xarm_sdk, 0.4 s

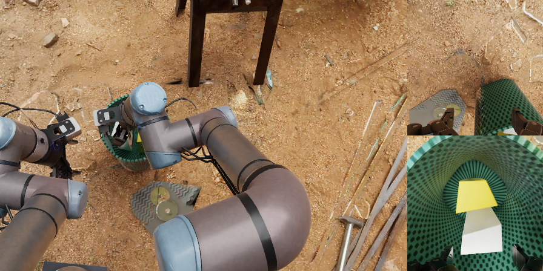R 475 202 223, 6 33 -94, -97 22 1, 80. L 350 299 282, 9 -29 -95, 97 23 2, 79. Camera 152 16 1307, 28 -5 -96, 9 -99 8
right.set_servo_cartesian([474.7, 202.1, 222.9, 179.3, 19.8, -103.2])
right.set_gripper_position(777)
left.set_servo_cartesian([349.9, 299.2, 282.4, 178.8, 17.8, 102.9])
left.set_gripper_position(763)

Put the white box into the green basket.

right.set_servo_cartesian([474.4, 199.6, 262.0, 179.4, 19.8, -103.2])
right.set_gripper_position(784)
left.set_servo_cartesian([349.9, 299.2, 282.4, 178.8, 17.7, 102.9])
left.set_gripper_position(761)
